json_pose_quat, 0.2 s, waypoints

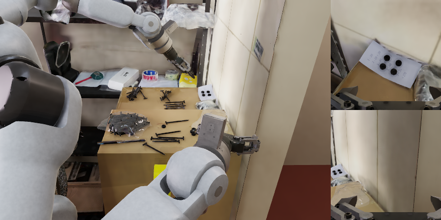R 425 -334 198, 93 28 -24, 28 -96 -1, 102. L 762 98 128, 62 -19 -77, -29 -96 0, 101. Camera -141 -630 595, 63 60 -49, 69 -72 1
{"right": {"position": [0.425, -0.334, 0.198], "rotation": [0.092, -0.781, -0.109, -0.608], "gripper": 0.102}, "left": {"position": [0.762, 0.098, 0.128], "rotation": [0.051, 0.929, -0.138, 0.339], "gripper": 0.101}}

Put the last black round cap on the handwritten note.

{"left": {"position": [0.759, 0.094, 0.126], "rotation": [0.053, 0.930, -0.138, 0.337], "gripper": 0.102}}
